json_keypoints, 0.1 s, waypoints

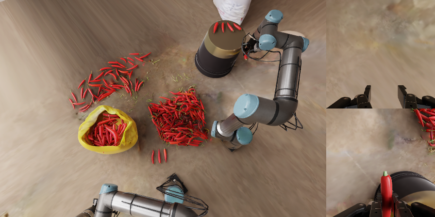R 410 -651 367, 1 -1 -100, 74 67 0, 19. L 220 689 217, 0 0 -100, -76 65 0, 49. Camera 200 232 1328, 24 -19 -95, -61 -79 0
{"right": {"points": [409.5, -649.2, 486.9, 396.1, -663.5, 367.0, 424.7, -637.7, 366.9]}, "left": {"points": [219.5, 688.9, 336.8, 193.4, 711.5, 216.7, 246.4, 666.7, 216.8]}}

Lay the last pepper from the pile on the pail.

{"right": {"points": [473.0, -698.0, 516.9, 458.0, -710.9, 397.0, 489.4, -688.2, 396.9]}, "left": {"points": [219.4, 690.2, 336.5, 193.5, 712.7, 216.4, 246.2, 667.3, 216.6]}}
